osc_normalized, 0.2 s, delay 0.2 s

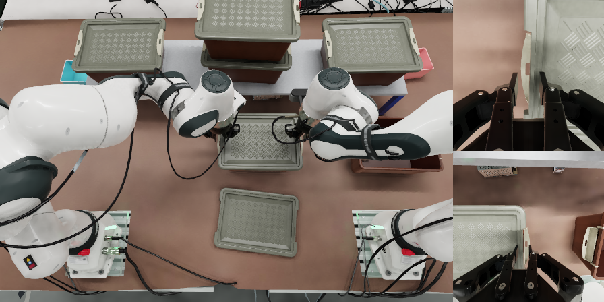R 307 -209 143, -2 -2 -100, -2 -100 2, 28. L 311 76 143, -2 2 -100, 0 -100 -2, 28. Camera -43 32 1036, 32 2 -95, 0 -100 -3

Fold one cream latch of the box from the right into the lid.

[0.002, 0.001, 0.002, 0.000, 0.000, 0.000, 0.36, 0.001, -0.003, 0.001, 0.000, 0.000, 0.000, 0.37]
